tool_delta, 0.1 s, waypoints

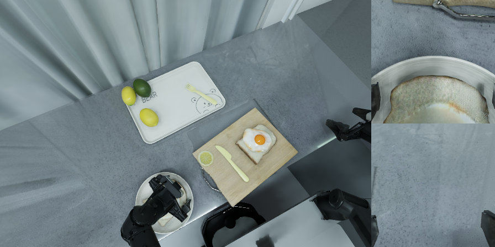R 516 609 250, -31 57 76, 92 -1 38, 98. L -29 715 27, 40 83 39, 69 0 -72, 99. Camera 763, 0 94 35, 100 0 0

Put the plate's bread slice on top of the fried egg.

R500500501501499500501 L494501510500500501501
